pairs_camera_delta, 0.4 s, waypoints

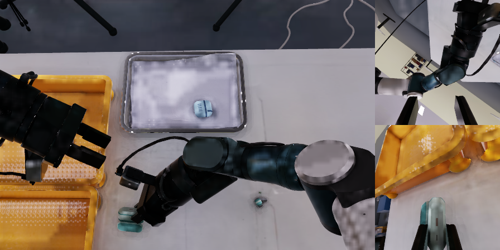R -115 207 785, -68 57 45, 9 -55 83, 22. L -146 40 546, 83 45 34, -7 -52 85, 47. Camera 860, 0 -39 -92

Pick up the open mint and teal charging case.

R: position x=+26 y=-102 z=-108 rotation rx=-5.6 ry=-4.7 rz=-0.3 grip=-22 | L: position x=+0 y=+0 z=+0 rotation rx=+0.0 ry=+0.1 rz=+0.0 grip=+1
